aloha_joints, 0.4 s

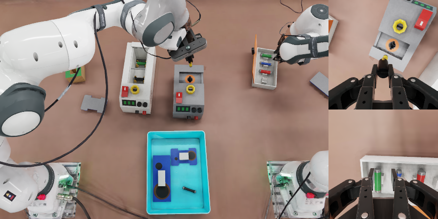R joints -10 21 10 -130 -12 157 114, 568 -504 64, 12 -1 -99, -97 20 -12, 31. L joints -34 27 -18 -89 -4 128 113, 454 -61 256, -1 -26 -96, -35 91 -24, 20. Camera -38 27 1054, 32 1 -95, -1 -100 -1
[-0.587, 0.475, -0.311, -1.561, -0.069, 2.228, 1.966, 0.23, -0.166, 0.364, 0.182, -2.261, -0.217, 2.743, 1.988, 0.35]

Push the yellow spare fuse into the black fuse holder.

[-0.693, 0.615, -0.300, -1.341, 0.131, 2.007, 2.105, 0.00, -0.119, 0.415, 0.142, -2.212, -0.263, 2.752, 2.032, 0.36]
